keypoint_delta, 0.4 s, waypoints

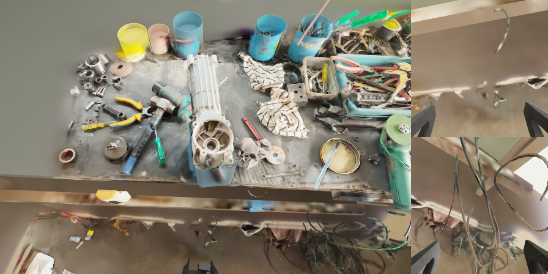R 515 1000 -82, 16 63 76, 86 -46 20, 83. L -11 1089 -26, 3 63 78, 98 13 -14, 89. Base. Camera 686, 1 90 44, 100 -1 0

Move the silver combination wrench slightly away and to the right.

R484443509523515484481490514 L500500500496499501504501499
